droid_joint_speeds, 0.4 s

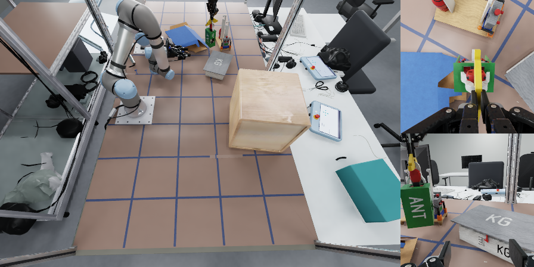R joints 142 -47 129 -251 -125 7, 376 65 154, 95 27 -17, 27 -96 0, 73. L joints -85 -98 -90 -80 91 -24, 559 295 286, 3 3 -100, 49 -87 -2, 8. Camera 421 -1124 993, 3 49 -87, 100 -3 2

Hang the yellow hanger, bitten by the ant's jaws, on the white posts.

[0.00, 0.00, 0.00, 0.00, 0.00, 0.00, 0.17, 0.12, -0.05, 0.07, -0.01, -0.01, -0.92, 1.00]
